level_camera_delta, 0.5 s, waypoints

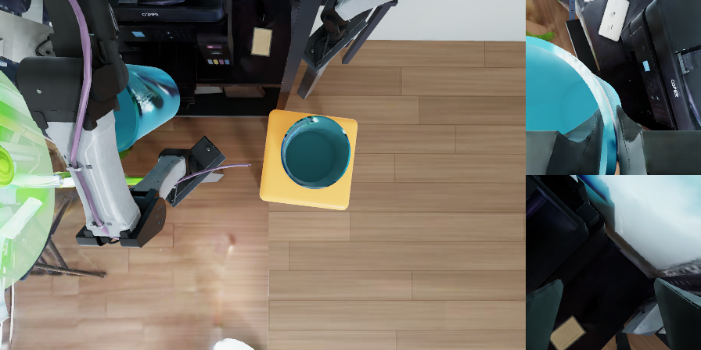R -3 551 619, -58 56 59, 71 -1 70, 87. L -307 506 221, -66 62 42, 30 -29 91, 11. Camera 1404, 1 100 2, 100 -1 0

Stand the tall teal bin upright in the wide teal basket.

R500500500500500500500 L611491511494576504489
